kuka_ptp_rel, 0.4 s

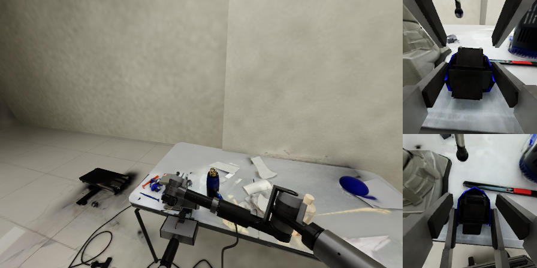R joints 165 -115 -163 -51 28 93 79, 620 99 55, 58 -11 -81, -19 -98 0, 46. L joints -83 -87 145 -95 80 44 -81, 606 101 23, 96 -19 -20, -19 -98 0, 45. Torso joints 461. Base. Camera 130 0 700, 90 4 -44, 3 -100 -3

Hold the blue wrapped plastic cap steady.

R: PTP_REL {A1 -0.20, A2 0.16, A3 4.76, A4 -3.48, A5 -3.95, A6 4.33, A7 -1.95}
R: GRIP(45.4)
L: GRIP(38.0)
